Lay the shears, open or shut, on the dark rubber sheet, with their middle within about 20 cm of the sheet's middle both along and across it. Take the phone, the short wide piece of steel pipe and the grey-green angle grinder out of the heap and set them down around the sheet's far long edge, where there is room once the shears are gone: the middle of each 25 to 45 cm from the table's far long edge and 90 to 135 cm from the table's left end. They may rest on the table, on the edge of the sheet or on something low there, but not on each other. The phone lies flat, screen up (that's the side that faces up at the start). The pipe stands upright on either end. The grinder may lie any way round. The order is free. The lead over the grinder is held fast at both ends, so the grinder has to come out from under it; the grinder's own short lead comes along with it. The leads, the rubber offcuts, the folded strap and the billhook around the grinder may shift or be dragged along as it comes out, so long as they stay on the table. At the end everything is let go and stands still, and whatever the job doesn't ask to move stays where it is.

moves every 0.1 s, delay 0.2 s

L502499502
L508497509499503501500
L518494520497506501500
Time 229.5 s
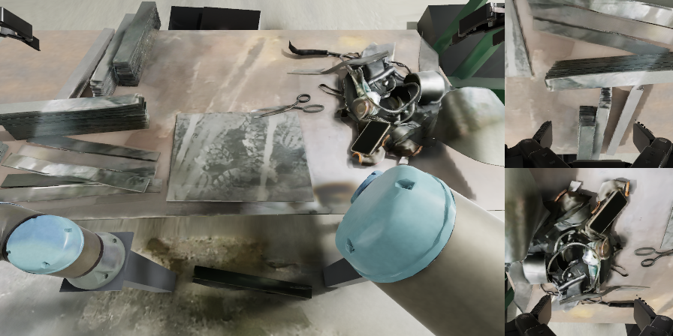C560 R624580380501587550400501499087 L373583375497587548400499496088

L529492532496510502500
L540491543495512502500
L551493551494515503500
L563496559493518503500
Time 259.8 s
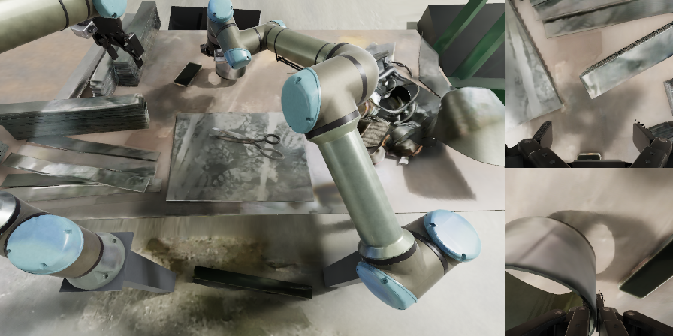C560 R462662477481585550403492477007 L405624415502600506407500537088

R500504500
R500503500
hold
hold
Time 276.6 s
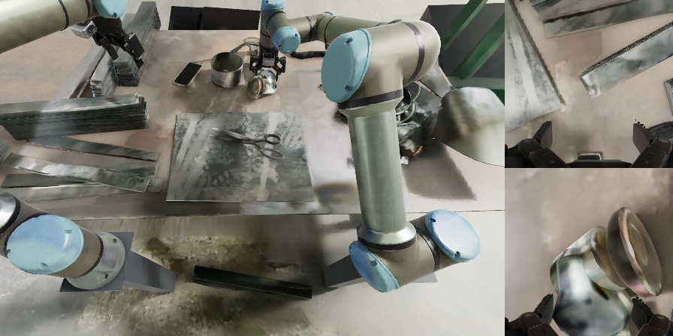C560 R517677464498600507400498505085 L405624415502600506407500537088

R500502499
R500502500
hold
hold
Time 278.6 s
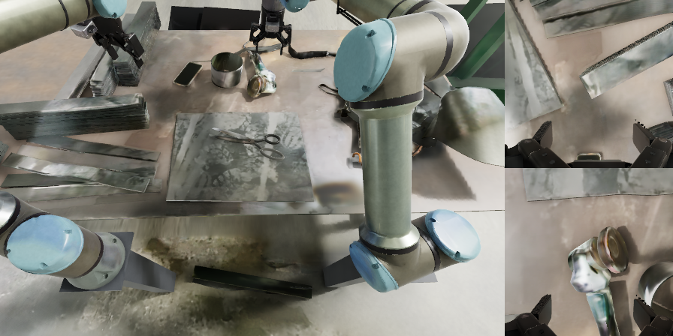C560 R518645461499600506400498505087 L405624415502600506407500537088

hold
hold
hold
hold
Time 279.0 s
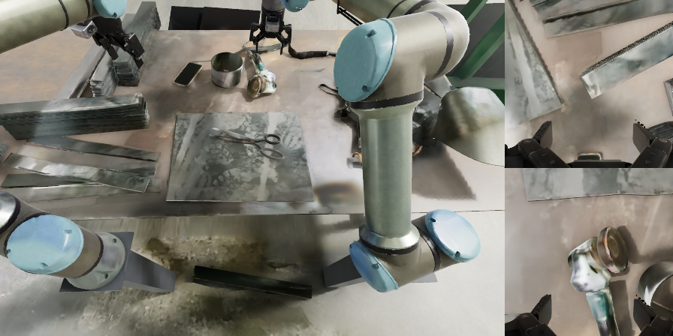C560 R518645461499600507400498505087 L405624415502600506407500537088

done
